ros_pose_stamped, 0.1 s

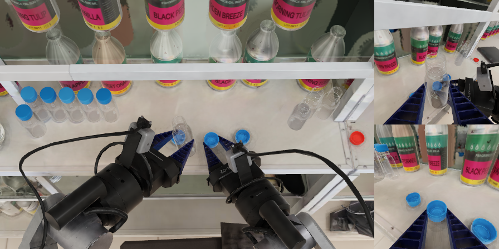R 495 -11 32, 85 47 -24, 47 -88 -3, 32. L 461 56 156, 67 -67 -31, -64 -74 20, 39. Camera 139 61 1013, 38 -2 -93, -4 -100 0
right_pose: {position: {x: 0.4946, y: -0.0108, z: 0.0324}, orientation: {x: -0.767, y: -0.182, z: -0.594, w: 0.164}}
right_gripper: {position: 0.0321}
left_pose: {position: {x: 0.4609, y: 0.0557, z: 0.1564}, orientation: {x: 0.778, y: -0.226, z: 0.514, w: 0.280}}
left_gripper: {position: 0.0389}

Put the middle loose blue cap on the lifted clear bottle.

right_pose: {position: {x: 0.4819, y: -0.0101, z: 0.0825}, orientation: {x: -0.778, y: -0.119, z: -0.571, w: 0.233}}
right_gripper: {position: 0.0000}
left_pose: {position: {x: 0.4608, y: 0.0556, z: 0.1564}, orientation: {x: 0.779, y: -0.226, z: 0.514, w: 0.280}}
left_gripper: {position: 0.0000}
